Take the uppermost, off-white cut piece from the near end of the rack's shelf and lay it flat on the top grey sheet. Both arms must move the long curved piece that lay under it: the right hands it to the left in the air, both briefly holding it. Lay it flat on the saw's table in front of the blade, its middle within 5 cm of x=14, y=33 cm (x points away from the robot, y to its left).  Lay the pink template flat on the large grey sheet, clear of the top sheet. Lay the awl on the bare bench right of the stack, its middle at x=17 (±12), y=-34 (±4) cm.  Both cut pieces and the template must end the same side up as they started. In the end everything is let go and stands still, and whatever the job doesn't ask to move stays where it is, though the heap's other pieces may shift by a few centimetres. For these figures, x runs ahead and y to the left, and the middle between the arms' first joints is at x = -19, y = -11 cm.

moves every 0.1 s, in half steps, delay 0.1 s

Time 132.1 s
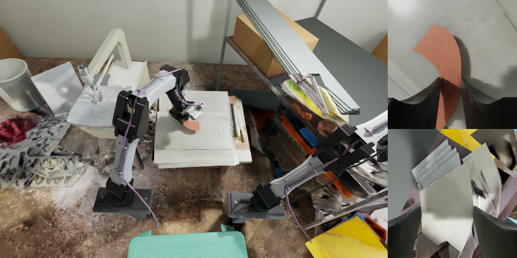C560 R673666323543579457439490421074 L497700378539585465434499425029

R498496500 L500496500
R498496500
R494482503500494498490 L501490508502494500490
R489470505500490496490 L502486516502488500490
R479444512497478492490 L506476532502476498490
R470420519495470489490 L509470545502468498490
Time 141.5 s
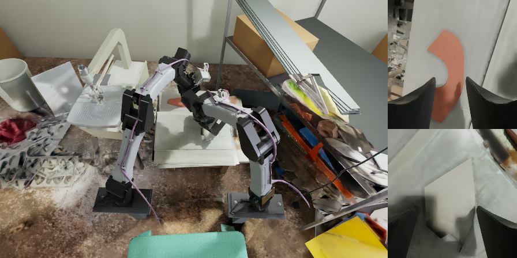C560 R527707374543583536572493431086 L504699414552585513521502402043

R496444523512500503500
R496448523512502503500
R498452522512502503500
R501456524512502503500
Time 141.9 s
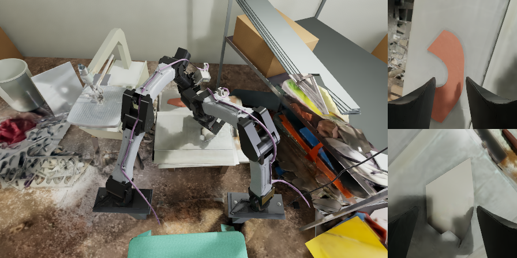C560 R527705374543583536572492431086 L504699414552585513521502402043

R500460522512502503500
R500460522512502503500
R500460520512502503500
R500466518512500501500
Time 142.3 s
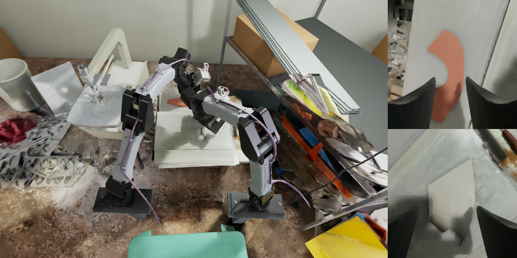C560 R526704375542583537572494431086 L504699414552585513521502402043

R503472512510500501500
R505476509508500499500
R503478506506500501500
R503484506
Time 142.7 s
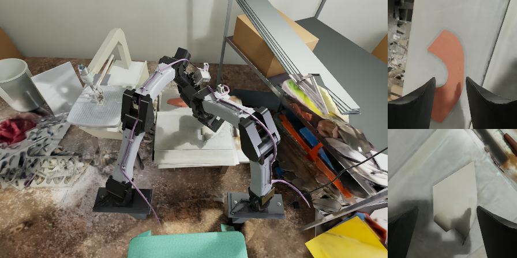C560 R526702376542582539572496431086 L504699414552585513521502402043

R502492502
hold
hold
hold
